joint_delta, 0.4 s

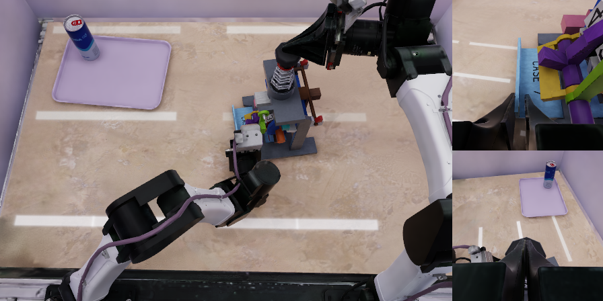R joints 6 105 102 -19 -73 -23, 433 -103 337, 17 98 -10, 98 -17 3, 0. L joints -58 132 66 44 -64 -19, 386 -16 22, 97 17 -18, 17 -99 -1, 8. Camera 1 -10 907, 37 3 -93, 2 -100 -2

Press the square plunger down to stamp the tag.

R500501408549516502500 L500500500500500500499
